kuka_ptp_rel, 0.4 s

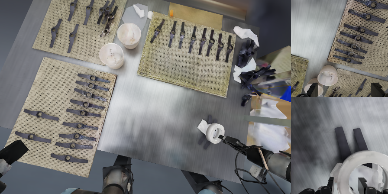R joints 40 -102 144 -130 -75 -6, 358 -268 70, 11 24 -96, 44 86 26, 44. L joints 73 -126 112 -104 -83 -15, 341 448 427, 46 13 -88, -30 95 -1, 88. Camera 450 236 583, 11 -3 -99, 20 -98 5

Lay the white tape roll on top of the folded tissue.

R: PTP_REL {A1 1.04, A2 -4.64, A3 -5.57, A4 9.92, A5 0.03, A6 1.08}
R: GRIP(43.8)
